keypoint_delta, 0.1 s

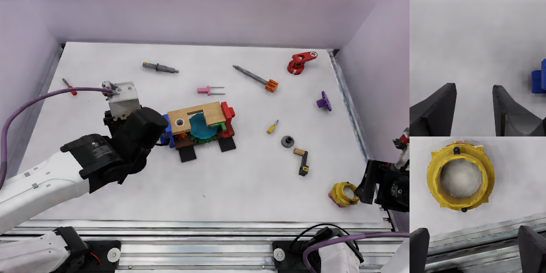R 443 572 141, 15 86 49, 98 -5 -20, 63. L -174 536 297, -28 49 83, 95 5 30, 28. Camera 704, 3 89 46, 100 -3 0

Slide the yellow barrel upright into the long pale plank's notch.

R503523499482497494476505509 L452471498510530481517526491
